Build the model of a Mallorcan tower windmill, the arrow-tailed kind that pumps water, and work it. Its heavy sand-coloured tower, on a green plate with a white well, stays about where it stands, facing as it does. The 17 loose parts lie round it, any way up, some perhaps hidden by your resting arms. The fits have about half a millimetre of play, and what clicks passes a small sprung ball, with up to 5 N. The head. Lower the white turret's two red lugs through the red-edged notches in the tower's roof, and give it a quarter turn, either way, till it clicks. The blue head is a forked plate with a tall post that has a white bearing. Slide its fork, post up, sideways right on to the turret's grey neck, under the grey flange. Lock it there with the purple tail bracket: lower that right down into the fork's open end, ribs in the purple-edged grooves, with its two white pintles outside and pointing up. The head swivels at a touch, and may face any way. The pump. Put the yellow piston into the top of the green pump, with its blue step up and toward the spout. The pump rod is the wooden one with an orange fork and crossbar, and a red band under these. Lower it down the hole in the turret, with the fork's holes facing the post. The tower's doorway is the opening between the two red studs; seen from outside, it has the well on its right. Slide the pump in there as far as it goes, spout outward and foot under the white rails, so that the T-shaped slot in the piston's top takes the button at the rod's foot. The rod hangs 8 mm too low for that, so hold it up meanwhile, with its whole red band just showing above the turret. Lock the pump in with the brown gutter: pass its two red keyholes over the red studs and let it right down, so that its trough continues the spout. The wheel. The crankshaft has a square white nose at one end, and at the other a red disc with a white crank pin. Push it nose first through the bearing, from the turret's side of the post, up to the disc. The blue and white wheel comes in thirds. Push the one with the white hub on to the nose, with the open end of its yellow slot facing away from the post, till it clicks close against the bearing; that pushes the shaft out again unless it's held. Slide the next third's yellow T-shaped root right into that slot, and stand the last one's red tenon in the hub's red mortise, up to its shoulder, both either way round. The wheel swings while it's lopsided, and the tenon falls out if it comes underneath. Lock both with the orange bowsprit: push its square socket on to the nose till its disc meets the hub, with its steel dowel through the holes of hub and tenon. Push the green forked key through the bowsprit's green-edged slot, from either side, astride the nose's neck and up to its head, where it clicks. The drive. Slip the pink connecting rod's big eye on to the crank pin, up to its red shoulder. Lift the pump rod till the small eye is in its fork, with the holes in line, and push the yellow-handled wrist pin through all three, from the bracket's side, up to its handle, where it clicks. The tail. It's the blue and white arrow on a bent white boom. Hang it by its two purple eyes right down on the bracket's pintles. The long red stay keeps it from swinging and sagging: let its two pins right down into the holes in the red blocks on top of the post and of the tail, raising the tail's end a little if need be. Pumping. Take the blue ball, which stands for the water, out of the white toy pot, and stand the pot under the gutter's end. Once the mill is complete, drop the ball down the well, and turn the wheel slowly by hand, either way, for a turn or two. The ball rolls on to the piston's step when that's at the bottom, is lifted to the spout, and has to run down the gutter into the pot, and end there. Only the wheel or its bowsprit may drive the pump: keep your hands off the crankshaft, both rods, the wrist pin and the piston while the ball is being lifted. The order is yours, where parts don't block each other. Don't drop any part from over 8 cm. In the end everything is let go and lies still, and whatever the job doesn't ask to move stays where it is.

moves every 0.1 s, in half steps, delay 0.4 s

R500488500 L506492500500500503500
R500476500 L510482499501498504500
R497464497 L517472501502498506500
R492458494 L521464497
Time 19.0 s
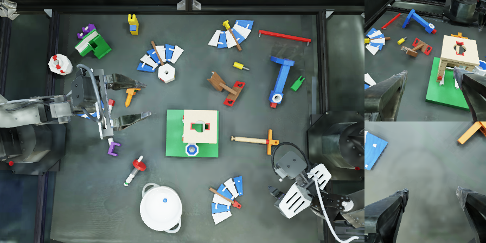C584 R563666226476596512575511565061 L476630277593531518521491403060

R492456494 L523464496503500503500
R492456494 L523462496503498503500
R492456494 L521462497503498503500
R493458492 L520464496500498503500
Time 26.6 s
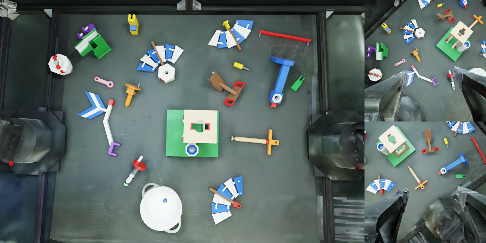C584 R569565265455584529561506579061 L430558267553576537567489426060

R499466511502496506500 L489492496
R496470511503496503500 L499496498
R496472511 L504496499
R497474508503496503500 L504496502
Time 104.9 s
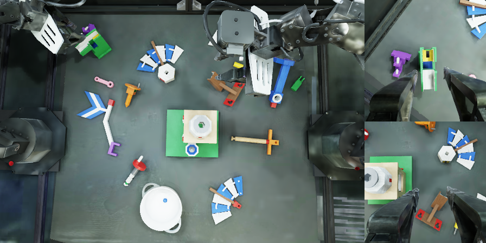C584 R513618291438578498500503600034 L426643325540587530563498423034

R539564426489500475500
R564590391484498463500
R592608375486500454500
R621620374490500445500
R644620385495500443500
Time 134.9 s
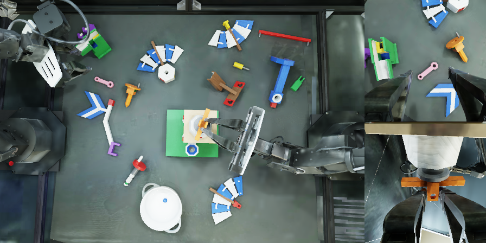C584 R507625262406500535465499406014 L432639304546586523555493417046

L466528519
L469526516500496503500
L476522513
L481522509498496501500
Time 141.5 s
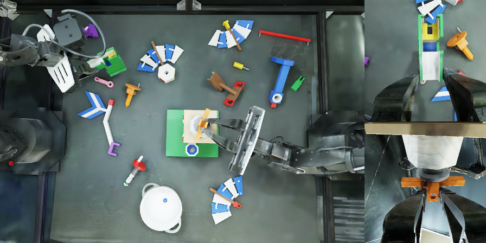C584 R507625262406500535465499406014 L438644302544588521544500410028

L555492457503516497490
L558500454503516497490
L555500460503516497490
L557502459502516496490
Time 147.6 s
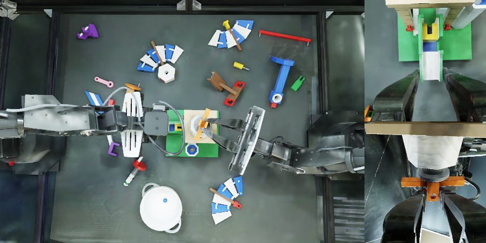C584 R507625262406500535465499406014 L480655263551586501501500400028

L521500500
L523500499
L516500500
L513500502
L514500501
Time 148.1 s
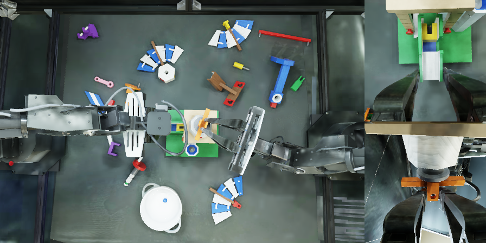C584 R507625262406500535465499406014 L482655263551586501501500400028

L514500501
L514500501
L514500501
L508500501
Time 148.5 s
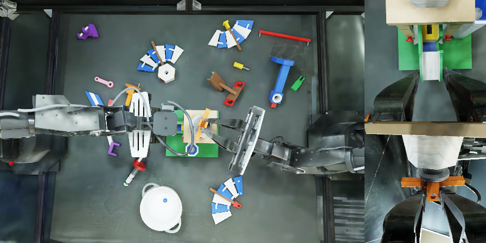C584 R507625262406500535465499406014 L484655263551586501501500400028

L504502502
hold
hold
hold
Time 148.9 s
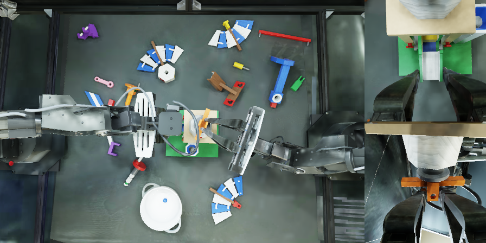C584 R507625262406500535465499406014 L487655263551586501501500400028

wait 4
R500498500
R500494500
R500494500
R500496500
hold
hold
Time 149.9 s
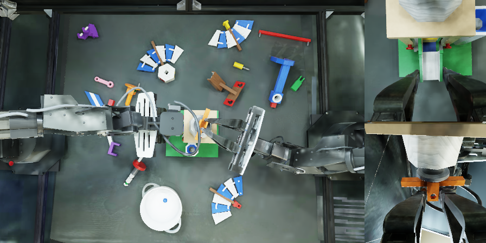C584 R507625262406500535465499406014 L487655263551586501501500400028

R499496498
R500496500
hold
hold
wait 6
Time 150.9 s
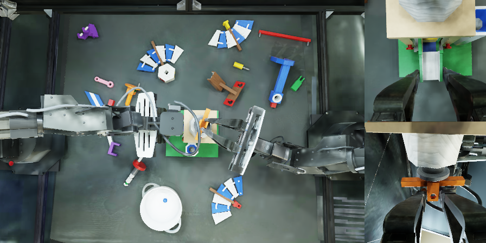C584 R507624262406501535465499406014 L487655263551586501501500400028

R499500498
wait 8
L506500500
L511500501502500499490
L513500499
L514500501
L514500501
L516500500
L513500499
L510500499
L506500500
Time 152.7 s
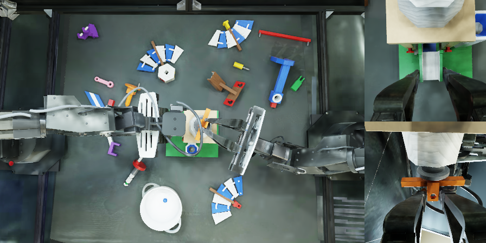C584 R507624262406501535465499406014 L489655263551586501501501400028

hold
hold
hold
hold
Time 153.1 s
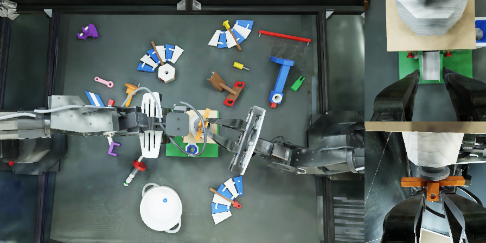C584 R507624262406500535465499406014 L491655263551586501501501400028

L508500501
L514500501
L515500502
L513500499
L511502501503500500490
L513498499
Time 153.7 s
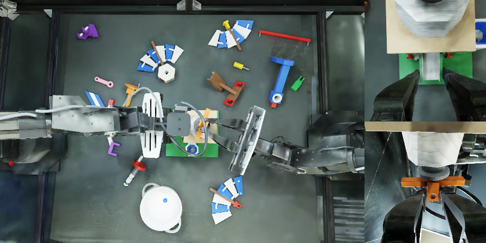C584 R507624262406500535465499406014 L492655263551586501501501400028

L513496499500500497490
L513496502
L513494502
L510496499
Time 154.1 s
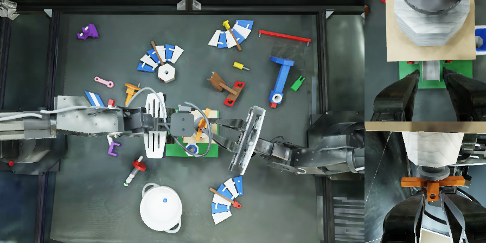C584 R507624262406500535465499406014 L493655263551586502501501400028

L507496499
L507496499
L508496501
L508496501
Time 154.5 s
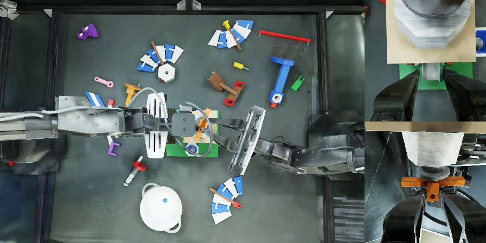C584 R507624262406500535465499406014 L494655263551586502501501400028

L508496501
L507496499
L508496501
L508496501
L508496501
L508494501
L508496501
L507496499
R502500499501500502514 L507496499
R501500502501502502514 L508496501
R502502499502500499512 L508496501
R499504496 L508496501
R499504496 L508496501
L508496501
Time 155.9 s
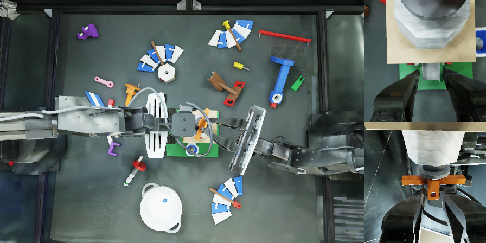C584 R507624263407500536464499407020 L494655263551586502501501400028

L507496499
R510500494 L508496501
R522500489 L508496501
R525500489 L508496501
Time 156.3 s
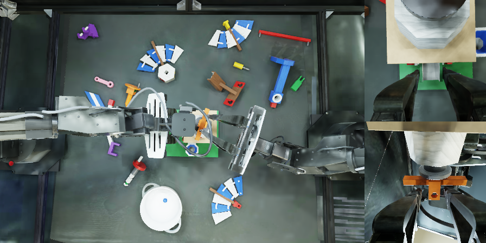C584 R507624263407500536464500407027 L494655263551586502501501400028

R529498488 L507496499
R535498491 L507496499
R535498488 L508496501
R533500490 L508496501
R529500493 L508496501
R519502497 L504498499
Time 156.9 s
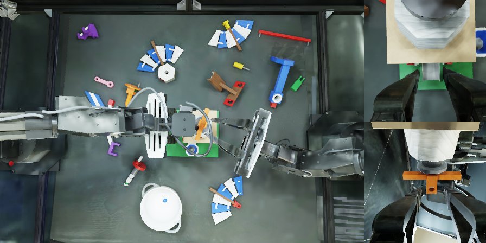C584 R511624260407500536464500407027 L494655263551586502501501400028

R510500499 L501500502500500500490
R507502502
R506500500
R506500500 L503498500500500500515
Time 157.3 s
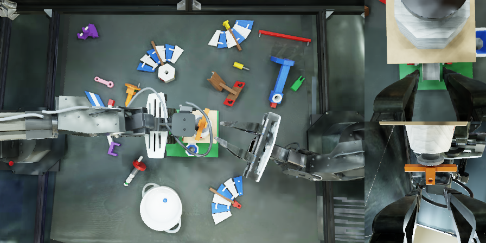C584 R515624259407500536464500407027 L494655263551586502501501400028

R506500500 L503498500500500500515
L503498500500500500512
L504490502
L504490499
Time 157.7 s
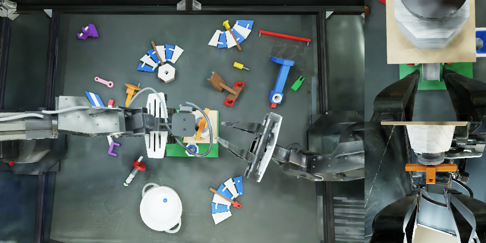C584 R516624259407500536464500407027 L494655263551586502501501400029

L504492499
L504492502
L500484500
L494480500
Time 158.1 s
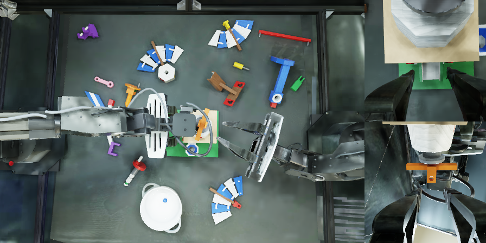C584 R516624259407500536464500407027 L493656263550587502501501400041

L493478501
L492478499
L493484501
L493486501
L490490501
L490488504
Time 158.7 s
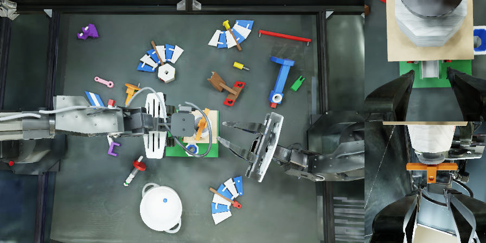C584 R516624259407500536464500407027 L493653263551586501501501400041

L490490501
L489492502
L489494502
L490494504
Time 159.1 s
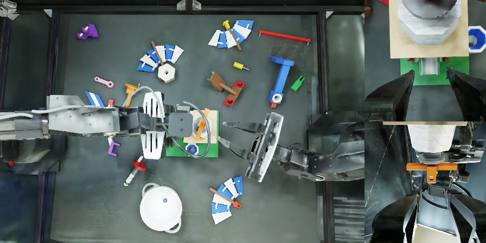C584 R516624259407500536464500407027 L492650262551586501500501400041

L489496502
L489498502
L490496504
L489498502
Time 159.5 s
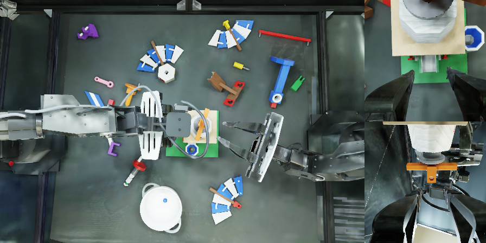C584 R516624259407500536464500407027 L491649262551586501500501400041

L487498503
L487498503
L487498503
L487498503
